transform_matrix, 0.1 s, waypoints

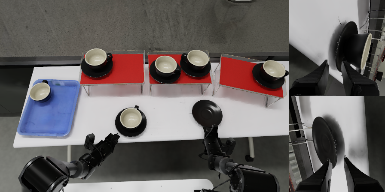R 291 -348 44, 79 -16 -59, -58 12 -81, 22. L 266 93 44, 68 -50 -53, 43 -31 85, 22. Camera 1 0 936, 48 -5 -88, -4 -100 3
right matrix: -0.201 -0.580 0.789 0.291 -0.979 0.121 -0.161 -0.348 -0.002 -0.805 -0.593 0.044; gripper: 0.022
left matrix: 0.587 0.433 0.684 0.266 0.810 -0.311 -0.497 0.093 -0.003 0.846 -0.533 0.044; gripper: 0.022

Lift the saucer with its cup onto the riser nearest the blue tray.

right matrix: -0.196 -0.578 0.792 0.290 -0.981 0.115 -0.158 -0.348 0.000 -0.808 -0.589 0.044; gripper: 0.023
left matrix: 0.584 0.435 0.685 0.283 0.812 -0.307 -0.496 0.078 -0.006 0.846 -0.533 0.039
